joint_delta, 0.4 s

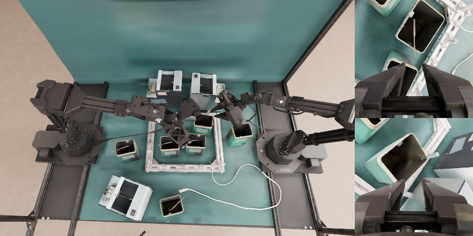R joints -33 -22 51 48 29 -120, 121 -151 170, 2 69 -72, 63 55 55, 23. L joints -2 9 2 2 56 -37, -2 -10 190, 1 -38 -93, -83 -53 20, 24. Camera -315 4 979, 45 1 -89, 4 -100 1

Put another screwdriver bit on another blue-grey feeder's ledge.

R623494540627364636501 L500500500500500500499
